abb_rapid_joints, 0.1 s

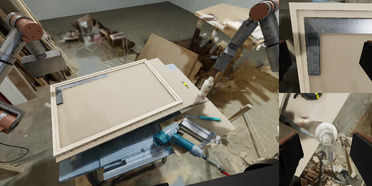R joints -47 36 87 -97 66 127 -17, 611 -491 192, 9 8 -99, 68 -73 0, 50. L joints -147 -80 123 -80 -33 120 -61, 719 310 174, 11 4 -99, 27 -96 -1, 71. Torso joints 542. Base. Head -11 49. Camera 154 -13 632, 65 -12 -75, -18 -98 0
T_ROB_R: MoveAbsJ [-47.2,35.8,87.0,-97.4,66.3,126.6,-16.8], vmax, fine, tool0;
T_ROB_R: g_MoveTo 49.9;
T_ROB_L: MoveAbsJ [-146.5,-80.1,122.6,-80.4,-33.4,119.5,-61.1], vmax, fine, tool0;
T_ROB_L: g_MoveTo 71.4;
Set_torso [542.0];
Set_base [0.0,0.0,0.0];
Set_head [-10.7,48.7];

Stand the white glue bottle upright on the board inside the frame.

T_ROB_R: MoveAbsJ [-47.9,34.3,85.1,-97.5,67.7,124.0,-16.1], vmax, fine, tool0;
T_ROB_R: g_MoveTo 50.3;
T_ROB_L: g_MoveTo 72.0;
Set_head [-10.6,48.6];
